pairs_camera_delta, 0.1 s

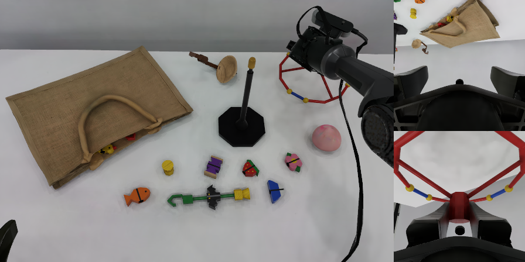R 302 -172 800, 41 -8 91, -80 -52 31, 26. L -285 119 403, 9 -45 89, -99 -9 5, 99. Camera 698, -2 -54 -84

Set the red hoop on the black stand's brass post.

R: position x=-4 y=-33 z=-61 rotation rx=+4.4 ry=-1.6 rz=-2.8 grip=-26
